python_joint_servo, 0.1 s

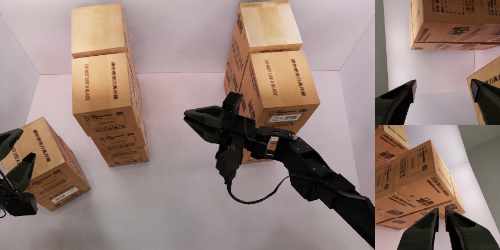R joints 23 -12 38 -72 -42 -9, 330 -3 381, 41 90 -14, 41 -5 91, 6. L joints 51 -40 58 102 -65 5, 273 346 350, 90 -31 -30, -32 -1 -95, 69. Camera 11 1 985, 44 0 -90, 0 -100 0
right.servo_j([0.400, -0.202, 0.658, -1.253, -0.737, -0.152])
right.gripper.move(0.006)
left.servo_j([0.890, -0.699, 1.006, 1.778, -1.141, 0.095])
left.gripper.move(0.069)

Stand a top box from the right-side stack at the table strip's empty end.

right.servo_j([0.185, -0.284, 0.621, -1.536, -0.847, 0.145])
left.servo_j([0.584, -0.689, 1.004, 1.713, -1.016, 0.030])
